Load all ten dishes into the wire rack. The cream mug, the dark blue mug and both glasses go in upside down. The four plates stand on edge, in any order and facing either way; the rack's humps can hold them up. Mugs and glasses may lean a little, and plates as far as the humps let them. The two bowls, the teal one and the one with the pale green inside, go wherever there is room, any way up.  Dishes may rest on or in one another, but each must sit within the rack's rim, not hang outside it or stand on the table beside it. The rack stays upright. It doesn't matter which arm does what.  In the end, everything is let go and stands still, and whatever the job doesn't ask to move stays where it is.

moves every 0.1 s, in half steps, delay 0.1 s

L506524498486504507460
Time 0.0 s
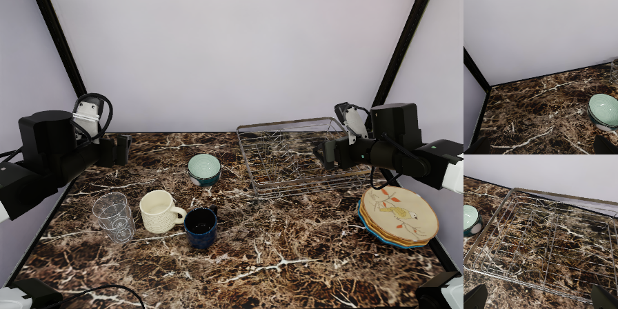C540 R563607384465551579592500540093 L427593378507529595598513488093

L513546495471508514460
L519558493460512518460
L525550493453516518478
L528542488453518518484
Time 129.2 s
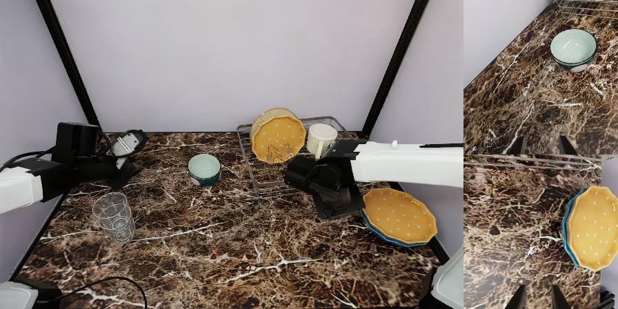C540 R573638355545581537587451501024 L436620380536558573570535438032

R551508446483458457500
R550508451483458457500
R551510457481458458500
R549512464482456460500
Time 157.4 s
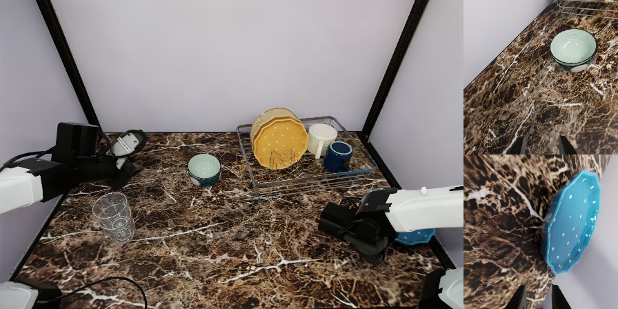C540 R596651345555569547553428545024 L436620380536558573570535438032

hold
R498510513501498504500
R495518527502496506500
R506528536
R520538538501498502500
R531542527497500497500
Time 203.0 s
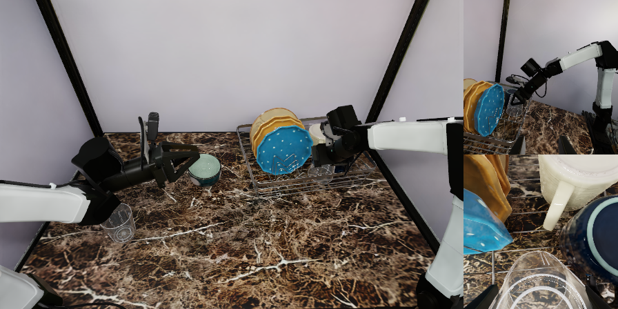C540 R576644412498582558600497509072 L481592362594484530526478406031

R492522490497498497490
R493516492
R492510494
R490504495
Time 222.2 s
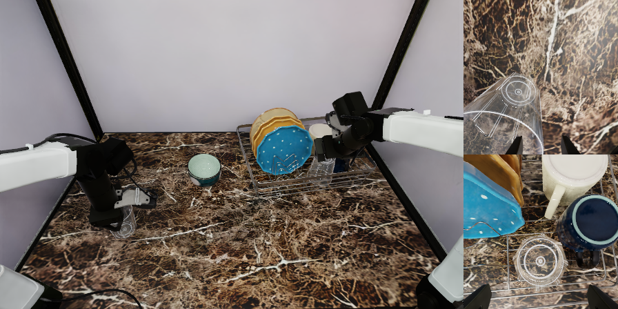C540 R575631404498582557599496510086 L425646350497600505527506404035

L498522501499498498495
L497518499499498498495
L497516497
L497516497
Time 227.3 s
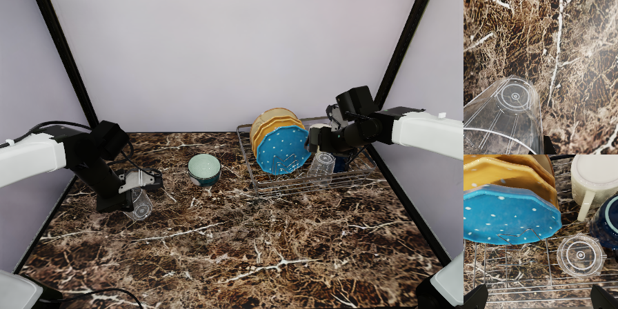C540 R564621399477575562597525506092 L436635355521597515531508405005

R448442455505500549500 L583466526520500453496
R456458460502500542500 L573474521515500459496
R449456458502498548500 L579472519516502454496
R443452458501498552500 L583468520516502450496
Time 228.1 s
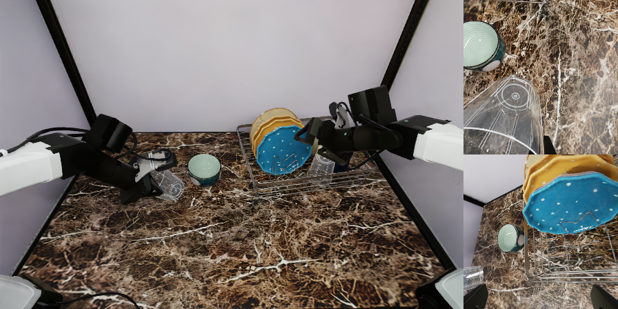C540 R549608388447559561578563507092 L456626361555578529536510407005

R413468469495490565500 L598424527526508434496
R414468473494490568500 L598418525527508433496
R416468472492488568500 L594412526529508432496
R417470474492488567500 L590410526529508432496
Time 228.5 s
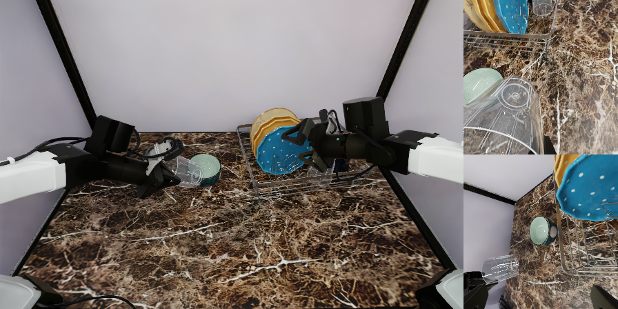C540 R537607383430545556558581506092 L468618365573559535537509408005

R418474472490486567500 L584414528529506432496
R422480472488486563500 L579420525528506435496
R445482477492490549500 L559438517524506447496
R453474476493492547500 L550438510523508450496
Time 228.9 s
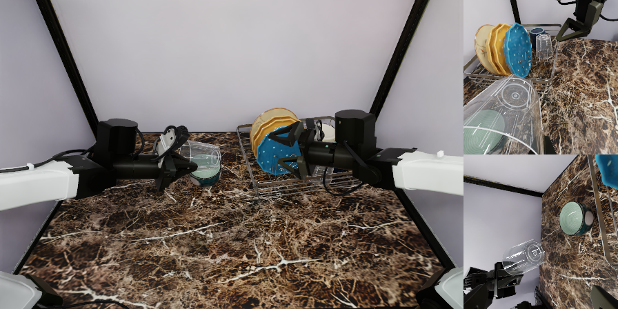C540 R525606379418528549533594502092 L479610369585534539539508408005

R462466475496492544500 L541438503521508452496
R463472473494492542500 L540444499520510455496
R475484477496494531500 L529458492518508466496
R480490479496494525500 L523466486514508474496
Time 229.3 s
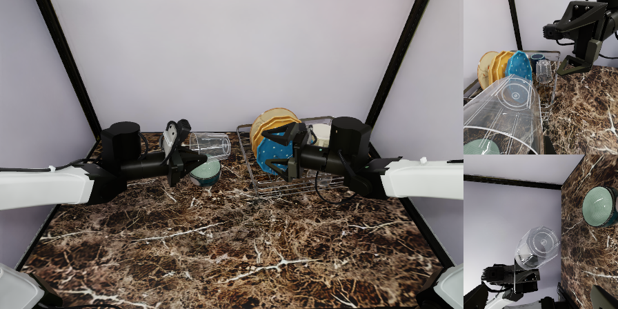C540 R520603377413515546517598500092 L484606371590518540539506408005

R483492483498496520500 L517474481512508479496
R483498483497496516500 L516482480510510481496
R483504481496496514500 L514492478507510485496
R485508482496496512500 L512498479506510487496
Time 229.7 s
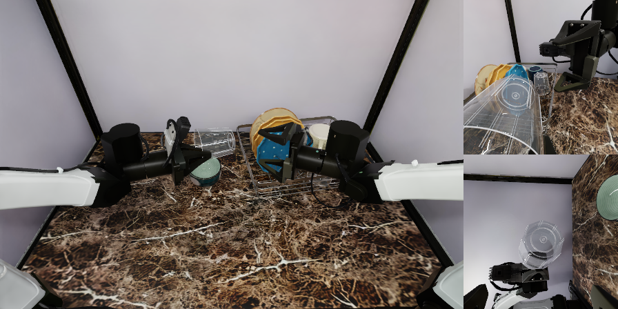C540 R516601375410507544508600499092 L487602371592509538538506407005

R485508482496496512500 L511496477506510487496
R488508485495496510500 L512496479508510487496
R493508487496498508500 L509498482507508489496
R499508492 L505498485507506491496
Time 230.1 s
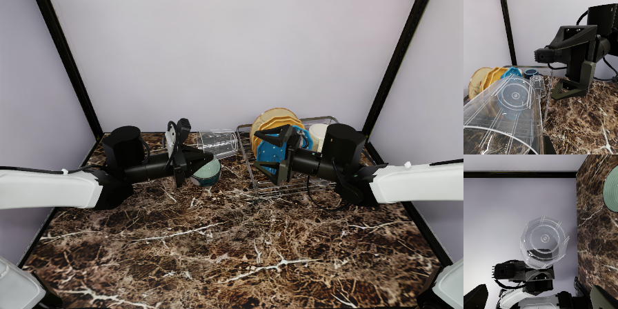C540 R513601373409505542504600497092 L489603369593506535535504406005

R502508493 L504496486508504493496
R502510493 L502496487508504493496
R502510493 L502498487506504494496
R500510494 L502498489506502494496
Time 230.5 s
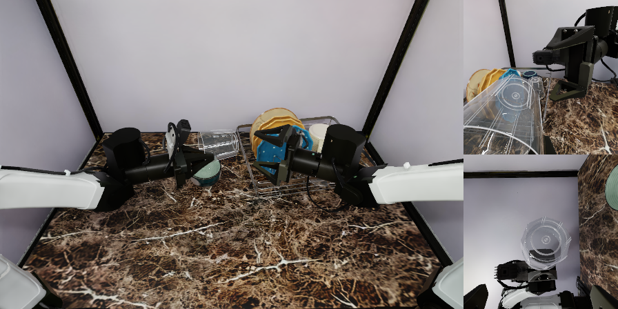C540 R513601373409504542502600496092 L489603369594504534534504406005

R501506496 L502492493504502494496
L501488497505500496496
L500488500
L499494503
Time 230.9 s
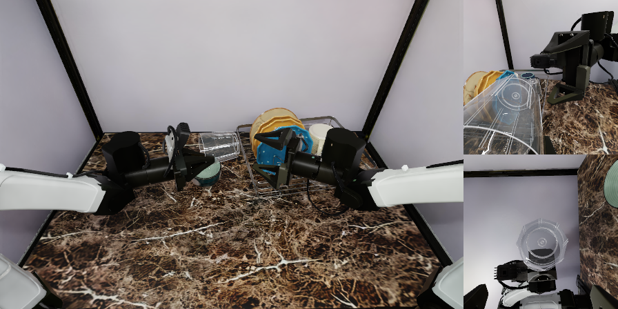C540 R513602372409503541502600496092 L489603367594502533533505406005

L499496503
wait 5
R486504509501502496500
R474508517500502494500
R452508527500500494500
R438500534502500493500
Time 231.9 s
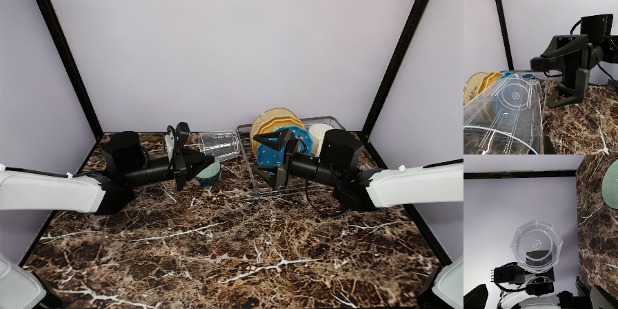C540 R513603373409504542502600495092 L489603367594502533533505406005

R449488531505500496500
R454482527507500495500
R460482525508500497500
R466482523508500497500 L500496500
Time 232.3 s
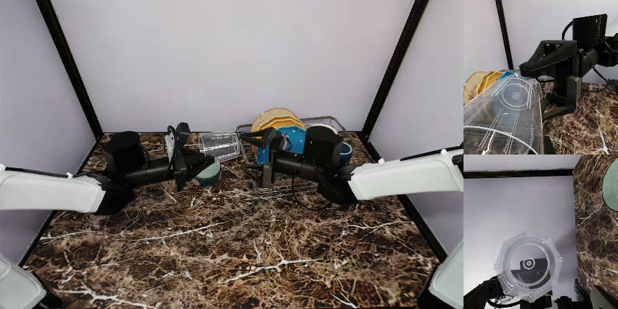C540 R504605377409507541504600494092 L489603367594502533533505406005

R466488518506500498500 L500494500
R472490516 L500494500
R470486517 L500494500
R476484515 L500494500
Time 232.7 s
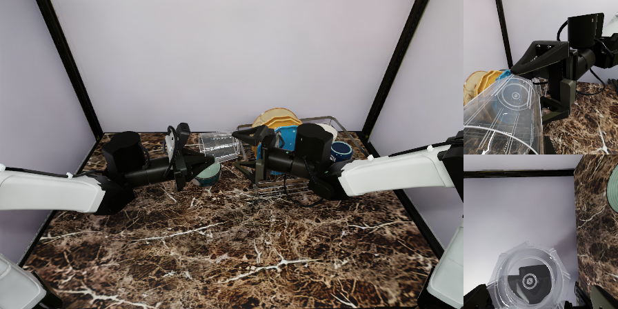C540 R500605379409507541505600494092 L489603367594502533533505406005

R479484514 L500494500
R479484512 L500496500
R475484513506498498500
R473484514506498498500
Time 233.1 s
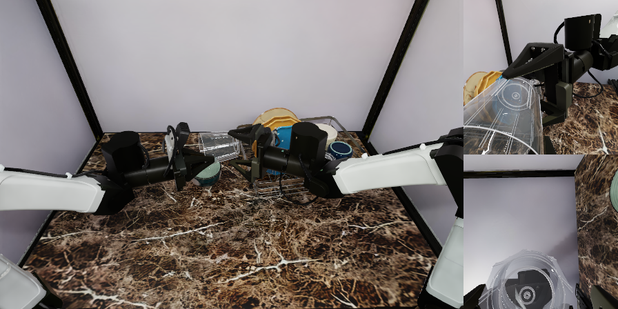C540 R498605380409507542505600494092 L489603367594502533533505406005

R477486512506498498500
R484486508
R489486506
R491484505
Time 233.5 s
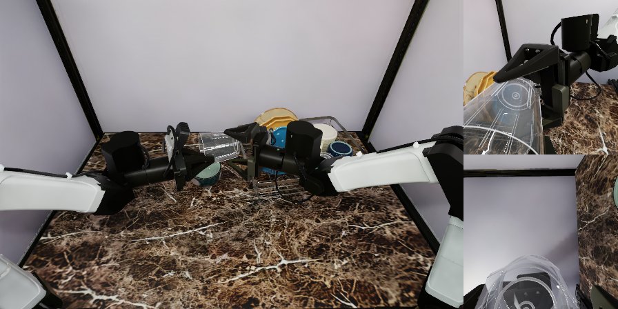C540 R496605381409507541505600495092 L489603367594502533533505406005

R491484505
R491484505
R491486505504498501494
R494494502502500499494
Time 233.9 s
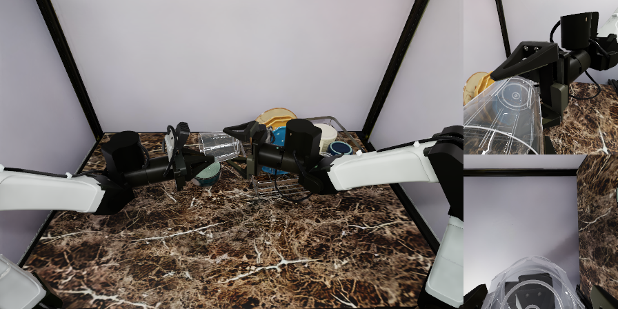C540 R495603381409506541505600496091 L489603367594502533533505406005

R498502501501500497495
R499504498
hold
hold
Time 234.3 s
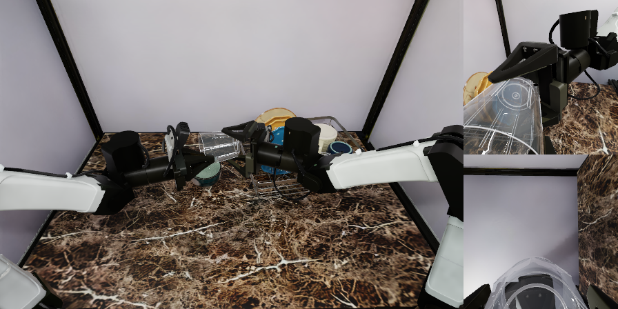C540 R494603382409507541506600497086 L489602367594502533533505406005

hold
hold
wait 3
R500496500501500502460
R500496500501500502460
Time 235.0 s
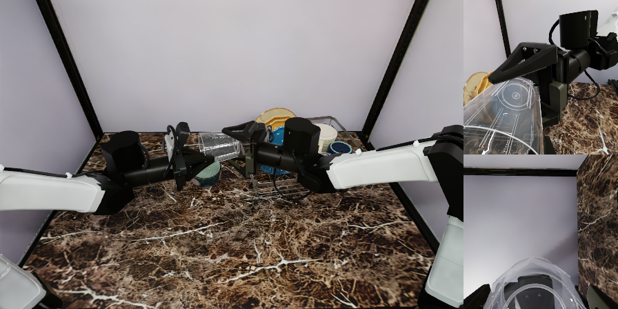C540 R494603382409507541506600497079 L489603367594502533533505406005

R500500500498500501460
R500502500498500501460
R500500500498500501460
hold
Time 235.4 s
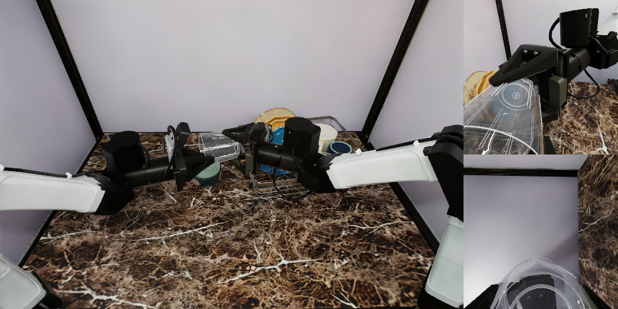C540 R494603382409507541506600497072 L489603367594503533533505406005

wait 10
L500498500501500497528
L500496500501500497528
L500500500500500500523
R500496500 L500518500493500505500
R500494500 L500524500492500507500
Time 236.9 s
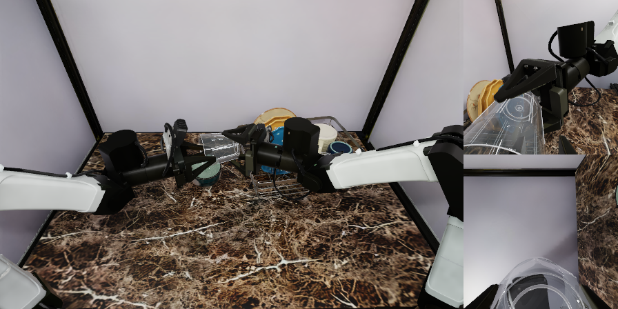C540 R494604382409508541507600495072 L489599367594497533533508406031

R500494500 L500524500491500505500
R506494500504498501490 L481526490490504508500
R511494500 L462526477490508508500
R522508509506500492490 L436536480486502509500
R532522518507504483490 L416550485481494511500
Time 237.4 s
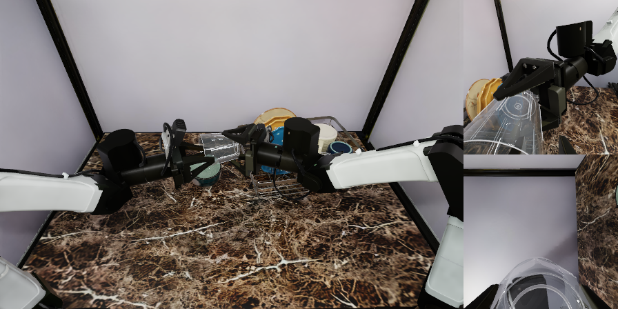C540 R494604382409508541507600495072 L487599366595498533533508406031

R535530522508506476490 L423560491477492512500
R554532528511508464490 L431574507467484516500
R567526527513506457490 L433582521460478518500
R558508520513504466490 L450578520463480515500
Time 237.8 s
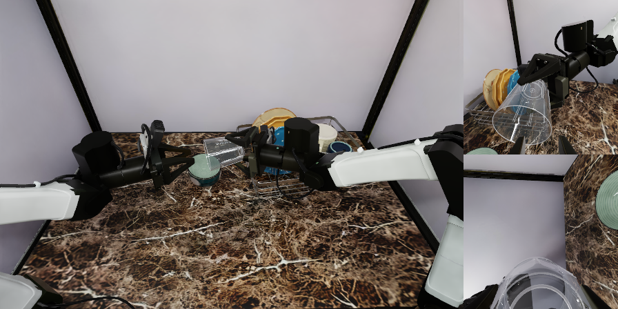C540 R497609384411515543515599496072 L477600367592501538538506408031

R573486515516502462490 L445584524460474518500
R582472509518500462490 L440588527456470520500
R598468506520500455490 L426590532450464522500
R608466505521500452490 L419588535449460524500
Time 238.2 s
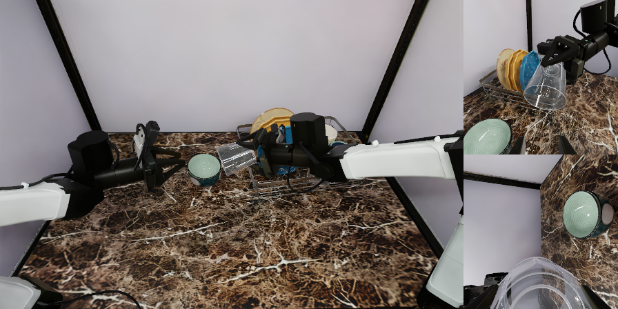C540 R508614387417533545537593498072 L468607371586514549550496413031

R585474500518498462490 L436572524458468519500
R584484498516498461490 L436560524462470518500
R589494501515498457490 L433548528464468517500
R579494502513500464490 L441538525469472513500
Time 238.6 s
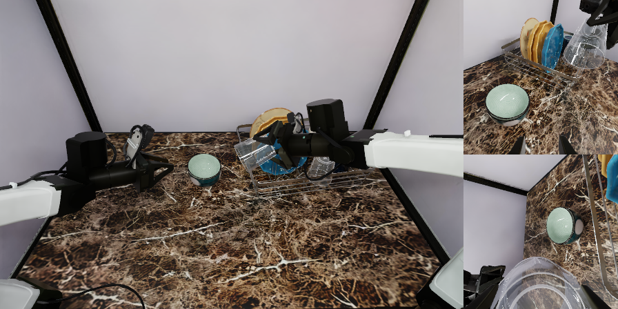C540 R520611388424544548553585504072 L459615375575531558564487424031

R589486505516500461490 L436538529467468516500
R593482506517500458490 L431544528465466516500
R578480504515500465490 L440542523469472513500
R586482510516500462490 L436540524470472512500
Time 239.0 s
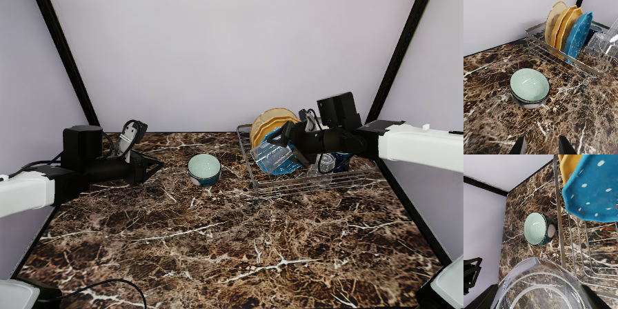C540 R531612390434555551567574507072 L450617380564542564575485435031

R591486511516500456490 L435542521470472511500
R573486508513500464490 L446536517475478509500
R581486514514502461490 L465530508480484505500
R586486514515500457490 L484528502484492502500
